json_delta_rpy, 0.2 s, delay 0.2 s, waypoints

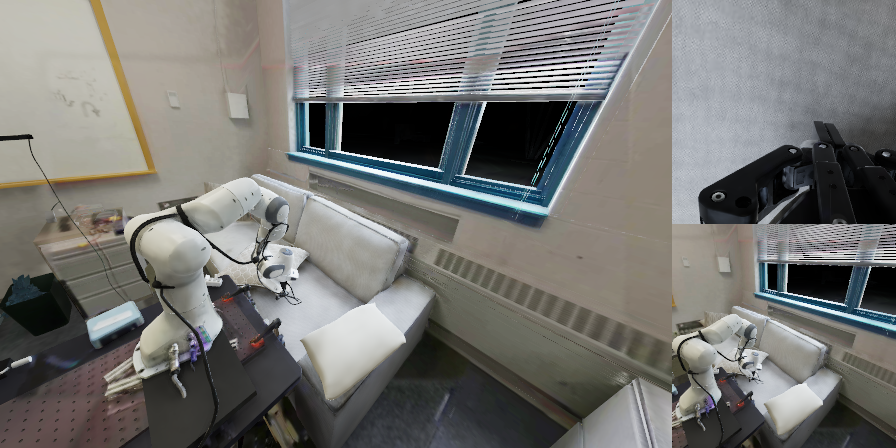R 404 246 52, -13 17 -98, -19 96 19, 0. Camera -26 -617 996, 65 62 -44, 71 -70 4

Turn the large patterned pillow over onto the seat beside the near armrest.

{"arm": {"position": {"x": 0.2, "y": -1.6, "z": 5.6}, "rotation": {"roll": 0.2, "pitch": -0.3, "yaw": 0.5}}}
